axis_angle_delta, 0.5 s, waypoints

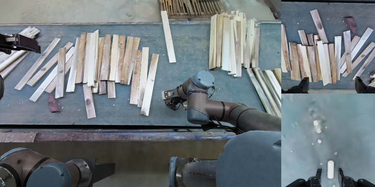R 373 -159 24, 10 24 -97, -92 38 0, 34. L 382 370 431, 48 1 -87, -2 100 1, 88. Camera 71 -3 767, 43 1 -90, 1 -100 -1

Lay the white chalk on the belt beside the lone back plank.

right position: 0.0 0.0 -0.6; rotation: 0.07 0.31 0.95 0.1; gripper: 3.1
